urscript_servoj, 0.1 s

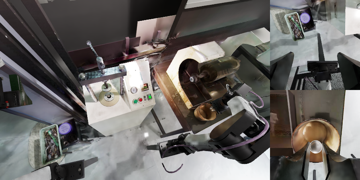R joints -57 87 55 -29 13 20, 162 -604 86, 7 -52 -85, -99 -17 2, 24. L joints 12 86 109 -88 6 11, 270 356 311, 44 -1 -90, -1 -100 1, 87. Camera 52 -1 732, 43 -17 -89, -20 -98 10
servoj([-0.9876, 1.5198, 0.9608, -0.5028, 0.2301, 0.3482]) # right
rq_move(186) # right
servoj([0.2074, 1.4981, 1.9055, -1.5378, 0.0988, 0.1871]) # left
rq_move(0) # left

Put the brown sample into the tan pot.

servoj([-0.9993, 1.5361, 0.9338, -0.4500, 0.2050, 0.3378]) # right
rq_move(255) # right
